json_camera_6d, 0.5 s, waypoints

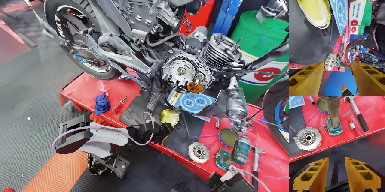R 336 379 605, 43 21 88, 68 57 -47, 36. L 136 197 754, 82 0 57, 40 -72 -57, 60. Camera 838, 0 -63 -78
{"right": {"position": [0.336, 0.379, 0.605], "rotation": [0.594, -0.798, -0.101, 0.679, 0.565, -0.468], "gripper": 0.036}, "left": {"position": [0.136, 0.197, 0.754], "rotation": [-0.410, -0.695, 0.590, 0.395, -0.719, -0.572], "gripper": 0.060}}

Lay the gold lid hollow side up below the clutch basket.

{"right": {"position": [0.335, 0.380, 0.605], "rotation": [0.603, -0.792, -0.097, 0.674, 0.570, -0.470], "gripper": 0.037}, "left": {"position": [0.134, 0.199, 0.756], "rotation": [-0.412, -0.702, 0.581, 0.401, -0.712, -0.576], "gripper": 0.060}}
